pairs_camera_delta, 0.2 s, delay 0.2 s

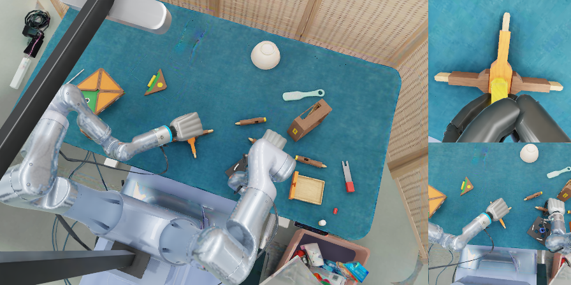R 175 12 1269, -41 1 91, 55 -80 26, 15, tips -19 92 112, -40 105 142, -39 76 93, -50 75 74, -64 75 60. L -89 -36 1241, 0 30 96, 94 -31 10, 15, tips 9 96 116, 33 107 146, 30 72 85, 43 79 70, 57 75 56. Camera 1224, 0 -30 -95

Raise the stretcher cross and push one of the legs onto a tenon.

R: position x=-8 y=-19 z=-52 rotation rx=+1.2 ry=-5.1 rz=-0.6 grip=-15 thumb thumb_x=+0 thumb_y=+0 thumb_z=+0 | L: position x=-8 y=-12 z=-59 rotation rx=+0.0 ry=+1.3 rz=+4.1 grip=-15 thumb thumb_x=+0 thumb_y=+0 thumb_z=+0 ring ring_x=+0 ring_y=+0 ring_z=+0
